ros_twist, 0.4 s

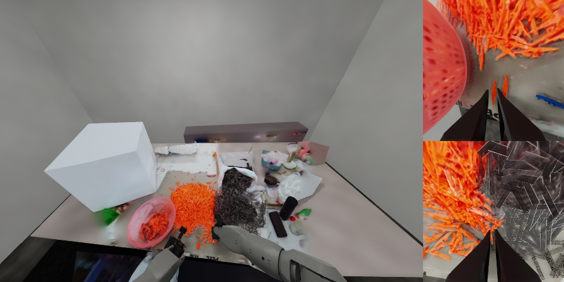R 470 25 15, 24 2 -97, 11 -99 0, 8. L 422 334 17, 44 37 -82, -29 -80 -52, 16. Base. Camera 151 61 1015, 83 1 -56, -1 -100 -2

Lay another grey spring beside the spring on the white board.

right_twist: {linear: {x: 0.000, y: 0.000, z: 0.000}, angular: {x: 0.00, y: 0.00, z: 0.00}}
right_gripper: {position: 0.000}
left_twist: {linear: {x: 0.001, y: 0.001, z: 0.000}, angular: {x: 0.00, y: 0.00, z: 0.00}}
left_gripper: {position: 0.016}
cmd_vel: {linear: {x: 0.000, y: 0.000}, angular: {z: 0.000}}
